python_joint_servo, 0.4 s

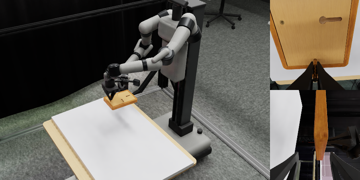R joints 23 42 -15 -124 -76 -29 8, 374 -24 163, 59 80 -5, 3 3 100, 50. L joints -59 15 -47 -57 -49 -70 -72, 506 57 209, 0 -1 -100, 13 99 -1, 6. Camera 1241 1370 1292, -47 -68 -56, -82 57 0
right.servo_j([0.404, 0.729, -0.264, -2.160, -1.326, -0.506, 0.145])
right.gripper.move(0.050)
left.servo_j([-1.023, 0.254, -0.828, -0.999, -0.848, -1.215, -1.248])
left.gripper.move(0.006)

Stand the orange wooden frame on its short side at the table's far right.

right.servo_j([0.290, 0.557, -0.369, -2.034, -1.423, -0.517, 0.151])
left.gripper.move(0.000)
